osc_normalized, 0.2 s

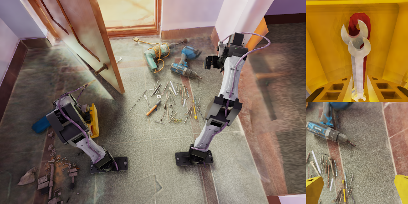R 420 -385 262, 48 -6 -87, -15 -99 -1, 94. L 235 359 33, -11 -15 -98, 17 -98 13, 19. Camera -142 -7 964, 47 -3 -88, -8 -100 -1

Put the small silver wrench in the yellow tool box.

[0.000, 0.000, 0.000, 0.000, 0.000, 0.000, -1.00, 0.000, 0.000, -0.001, 0.000, 0.001, 0.000, 0.29]
